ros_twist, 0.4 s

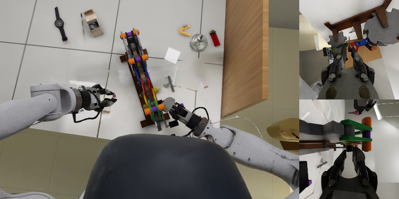R 355 -21 161, 44 90 -2, 2 1 100, 18. L 352 175 198, 30 -59 -75, 95 22 21, 9. Camera 177 14 1030, 21 2 -98, 11 -99 0

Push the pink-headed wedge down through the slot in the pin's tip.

right_twist: {linear: {x: 0.000, y: 0.000, z: 0.000}, angular: {x: 0.00, y: 0.00, z: 0.00}}
right_gripper: {position: 0.000}
left_twist: {linear: {x: 0.051, y: -0.168, z: 0.045}, angular: {x: -0.56, y: 0.13, z: 0.37}}
left_gripper: {position: 0.002}
